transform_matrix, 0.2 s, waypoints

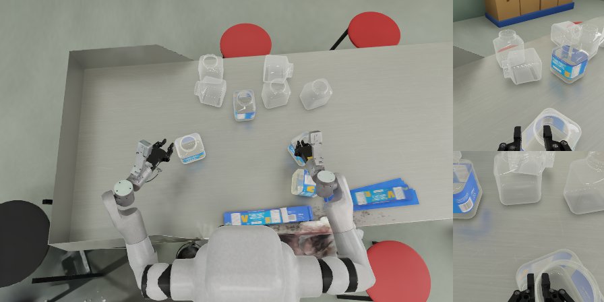R 483 -279 130, 82 11 -56, 13 -99 0, 9. L 467 268 226, 81 -46 -38, -50 -87 -1, 27. Camera 80 37 1279, 32 0 -95, -4 -100 -1
right matrix: 0.557 0.128 0.820 0.483 0.070 -0.992 0.108 -0.279 0.827 -0.003 -0.562 0.130; gripper: 0.009
left matrix: 0.324 -0.496 0.805 0.467 -0.191 -0.868 -0.458 0.268 0.927 -0.005 -0.376 0.226; gripper: 0.027

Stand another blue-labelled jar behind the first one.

right matrix: 0.552 0.131 0.823 0.484 0.072 -0.991 0.109 -0.278 0.831 -0.001 -0.557 0.149; gripper: 0.000
left matrix: 0.324 -0.497 0.805 0.467 -0.191 -0.868 -0.459 0.267 0.927 -0.005 -0.376 0.226; gripper: 0.028
